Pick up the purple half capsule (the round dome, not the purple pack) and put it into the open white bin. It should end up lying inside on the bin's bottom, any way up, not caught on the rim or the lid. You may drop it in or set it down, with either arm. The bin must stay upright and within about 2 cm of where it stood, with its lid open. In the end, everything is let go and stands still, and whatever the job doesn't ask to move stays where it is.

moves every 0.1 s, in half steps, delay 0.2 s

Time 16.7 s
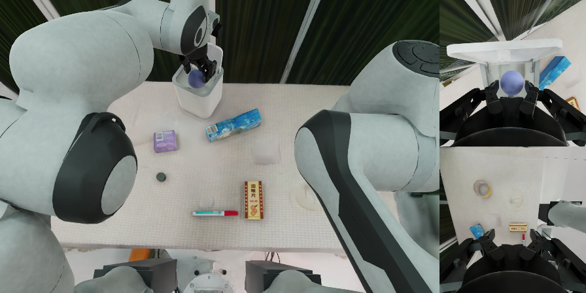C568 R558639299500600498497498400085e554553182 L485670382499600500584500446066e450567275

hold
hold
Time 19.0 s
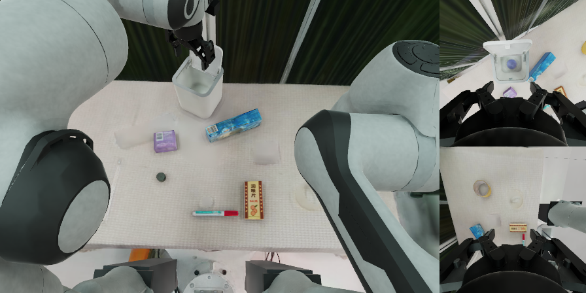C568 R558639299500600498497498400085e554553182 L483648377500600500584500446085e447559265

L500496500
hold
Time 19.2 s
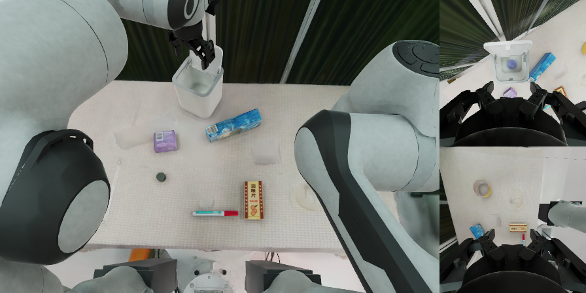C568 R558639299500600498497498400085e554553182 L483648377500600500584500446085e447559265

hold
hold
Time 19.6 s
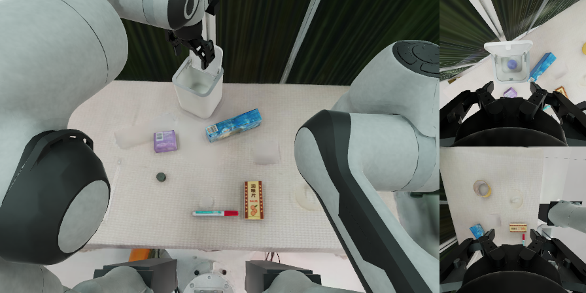C568 R558639299500600498497498400085e554553182 L483648377500600500584500445085e447559265

hold
hold
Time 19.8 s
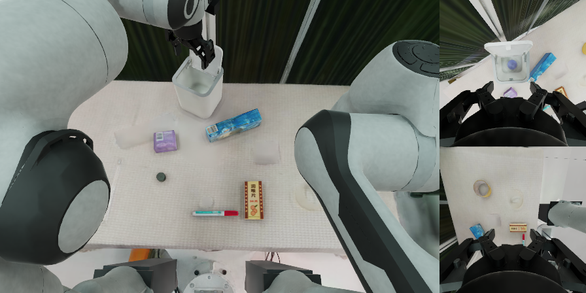C568 R558639299500600498497498400085e554553182 L483648377500600500584500445085e446559265

hold
hold
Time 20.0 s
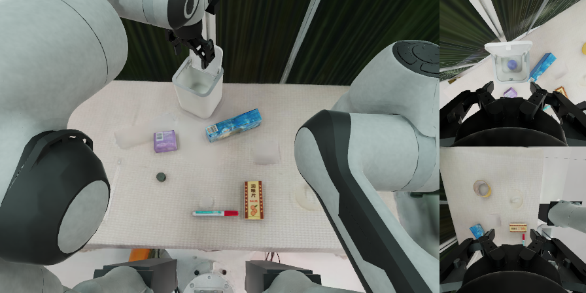C568 R558639299500600498497498400085e554553182 L483647377500600501584500445085e446559265

hold
hold
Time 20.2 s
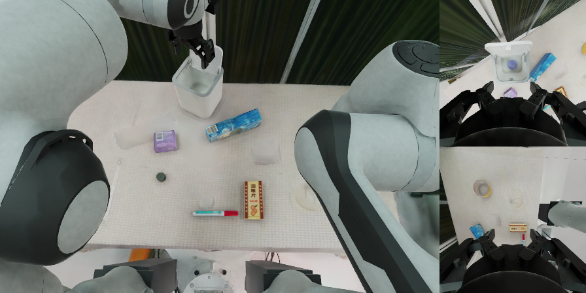C568 R558639299500600498497498400085e554553182 L483647377500600501584500445085e446559265

done
